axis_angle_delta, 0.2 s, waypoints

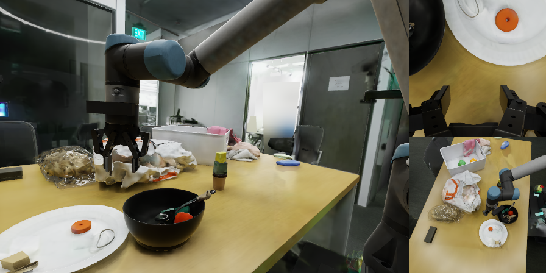R 564 229 119, 0 0 -100, 74 67 0, 54. Camera 103 481 271, 62 -77 -13, -77 -63 7

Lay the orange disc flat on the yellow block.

position: -1.2 8.3 -2.5; rotation: 0.00 0.00 -1.00 4.9; gripper: 5.4
